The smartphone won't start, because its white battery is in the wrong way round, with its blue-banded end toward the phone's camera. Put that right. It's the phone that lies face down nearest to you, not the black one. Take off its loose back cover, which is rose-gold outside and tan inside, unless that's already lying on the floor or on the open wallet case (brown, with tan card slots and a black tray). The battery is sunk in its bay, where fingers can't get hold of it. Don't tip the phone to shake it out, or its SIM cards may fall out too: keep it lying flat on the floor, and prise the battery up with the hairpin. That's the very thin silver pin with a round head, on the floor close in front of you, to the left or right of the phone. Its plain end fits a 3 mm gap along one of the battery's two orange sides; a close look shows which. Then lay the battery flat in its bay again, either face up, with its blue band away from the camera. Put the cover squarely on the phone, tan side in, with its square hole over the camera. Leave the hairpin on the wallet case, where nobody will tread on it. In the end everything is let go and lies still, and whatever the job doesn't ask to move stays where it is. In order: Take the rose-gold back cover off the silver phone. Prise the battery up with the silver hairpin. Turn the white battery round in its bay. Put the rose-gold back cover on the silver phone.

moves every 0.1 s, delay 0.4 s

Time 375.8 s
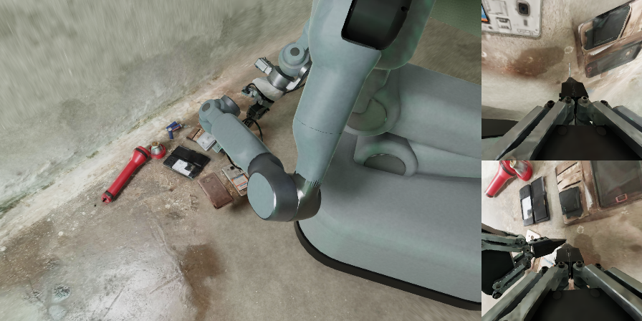C550 R502732474449584481550547573002e600631547 L500736474518583553430473566000e524650354

hold
L500500500500500500516
L500500500500500500516
L500500500500500500514
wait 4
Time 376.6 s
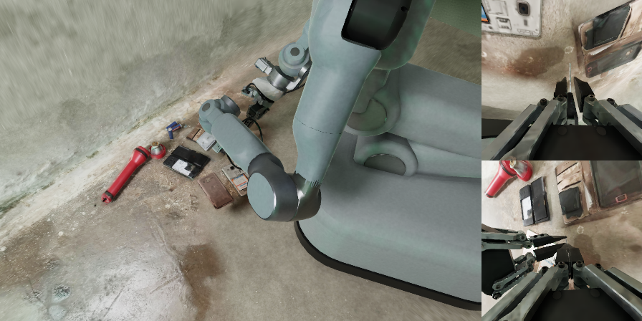C550 R502732474448584481550547572002e600631547 L500736474518583553430473566014e524650354

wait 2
L498494496
L497488492
R505500488497502496499 L498494479495502501540
R510499476493505492499 L501502468491505502540
R507496475493504494499 L502504473492505502535
R504499476494504494499 L502507475492505502516
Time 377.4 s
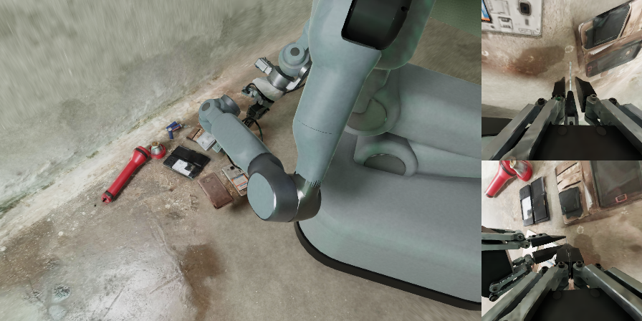C550 R502732474448584481550547572002e599631547 L500735473518583553430473566016e524650353

R505504472494506492499 L504512471490507502506
R504504474494505494499 L502511473491505501500e500499498
R504506477495505493499 L502512474491505501500e501500499
R504508478495505492499 L504514474491505501500
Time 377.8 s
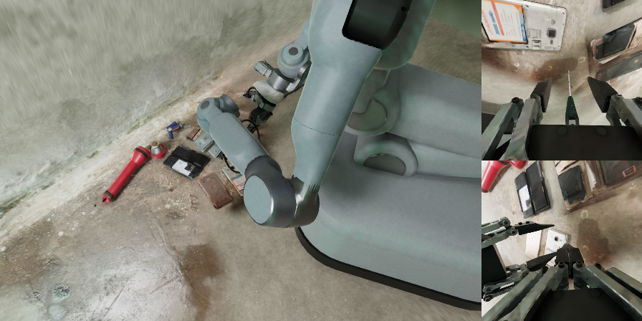C550 R505732467455586477558548566002e599634544 L500735462519588543434479572057e522648349

R502505476495505494499e500515480 L504514476492505501500
R501504490498503496499e502509487 L501508485495503500500
R502505491498502496499 L500508488496503500500
R501506491498503496499 L500509488496503501500
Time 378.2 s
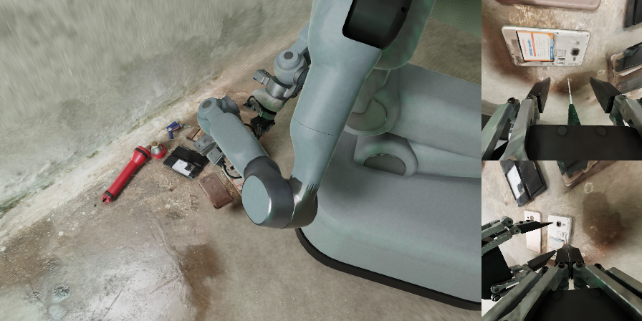C550 R508734456463589473568546557002e597640538 L501740451520594529440488579061e521647348

R500506490497503497499 L502509488496503501500
R500505493498502497499 L502507491496502500500
R500505495499502498499 L500506492497502500500
R500503494499501498499 L499506494498502500500
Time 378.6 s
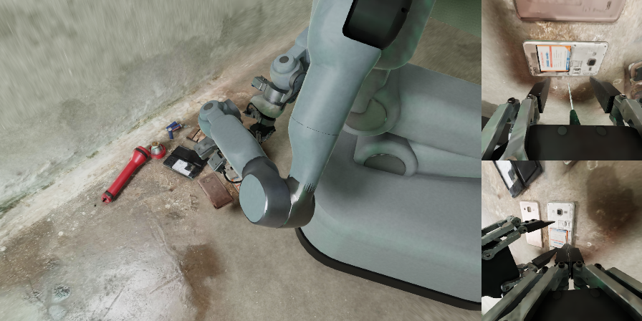C550 R509736450468590470573543552002e597644532 L502744445520596521444494583061e520646348

R500503495499502498499 L500506493498502500500
R500503495499502498499 L500505493497502501500e492497500
R499503495498502498499 L501505494497502501500e491497500
R500503498 L499503497
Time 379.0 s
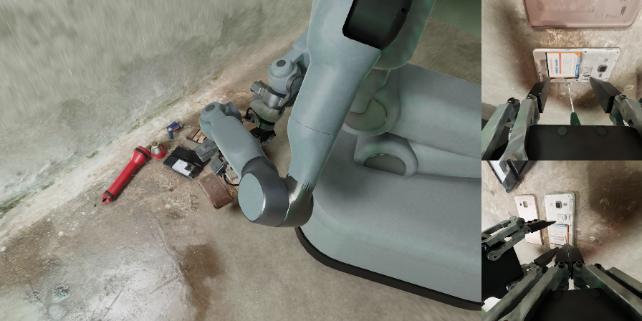C550 R509738447470590469576542550002e596646530 L503747441521596516446497584061e520646349

L499501498
hold
hold
hold
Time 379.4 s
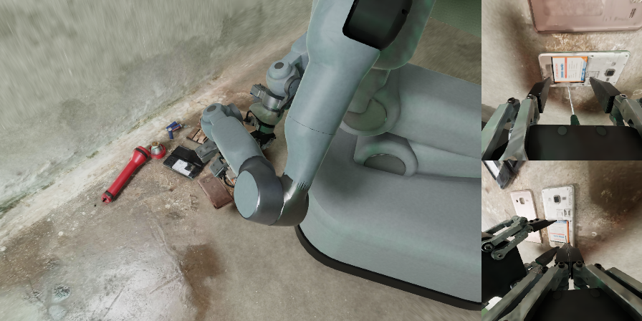C550 R510739444473591468579540547002e596647528 L503749439521597512449500586061e517646349

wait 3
R500501500 L499504501
R500502500 L499507501
R501503501 L500508500
L500505500
R501503501 L500503500
R501504501500499500499 L501503501
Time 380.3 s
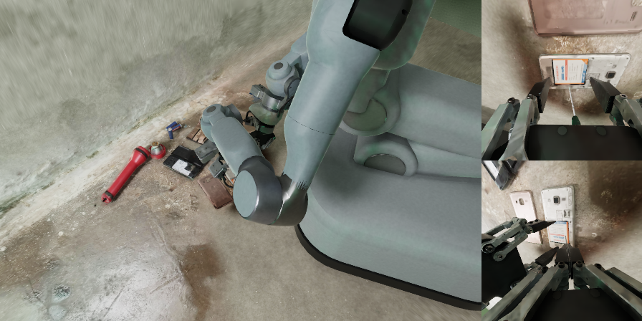C550 R510739445472591468579541547002e596647528 L503750439520597512449500586061e517646349

R502504501 L501503501
R501503501 L501502501
R501502501 L500502500
R501502501 L500503500
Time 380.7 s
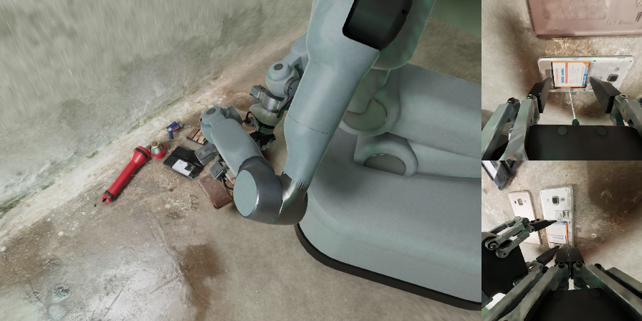C550 R510740445472590467579541547002e596647528 L503751439520597512449500586061e517646350

L500502500e496498500
L500502500e496498499
L501502500
L500502500
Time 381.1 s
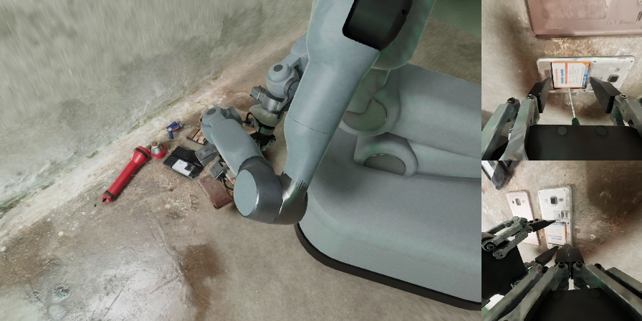C550 R510741445473590467578541547002e596647528 L503752439520597512449500586061e517646350

L500502499
L501502499
L501502500
L500502500
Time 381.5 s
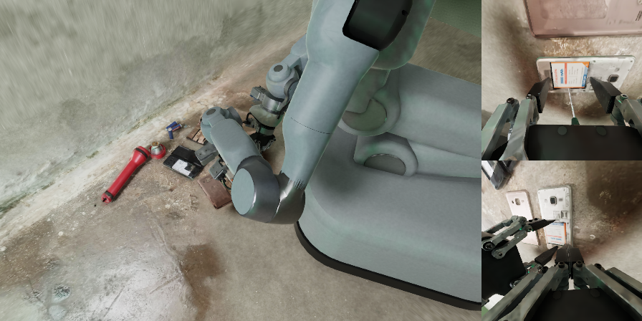C550 R510742445473590467578541547002e596647528 L503752439520597512449500586062e516646350

L500502500
L500502500
L501502499
L501502499
L500502500
R501500500 L500502500
R501499501 L500502500
R501500500 L501502499
R500501499 L501502499
L500502500
R501501499 L500502500
R501502499 L501502500
R501502499 L501502500
R501502499 L500502500
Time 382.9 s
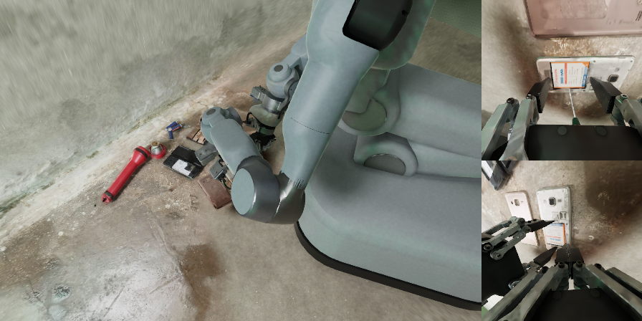C550 R510742445473590467578541547002e596647528 L503752439520597512449500586062e516646350

R501502499 L500502499
R501502499 L501502499
R501502499 L501502500
R501502499 L500502500
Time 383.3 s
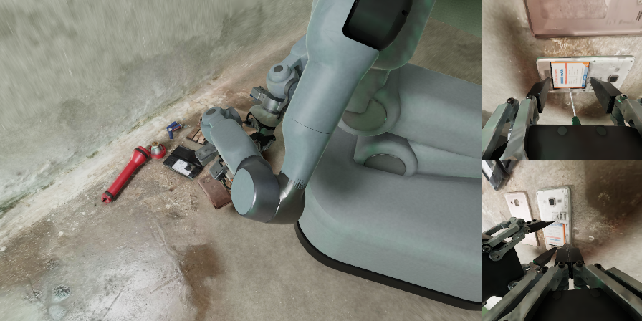C550 R510742445472590467578541547002e596647528 L503752439520597512449500586062e516646350

R501502499 L500502500
L501502500
L501502499
L500502499
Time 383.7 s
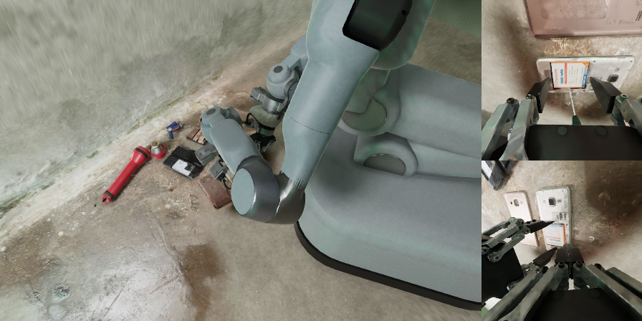C550 R510743445472590467578541547002e596647528 L503752439520597512449500586062e516646350

L500502500
L501502500
L501502500
L500502500
L500502499
L501502500
L501502500
L500502499
R500500499 L500502500
R499499499 L501502500
R498499498 L501502499
R498498498 L500502499
R497498498 L500502500
R497498497 L501502500
R496497497 L501502500
R496497497 L500502500
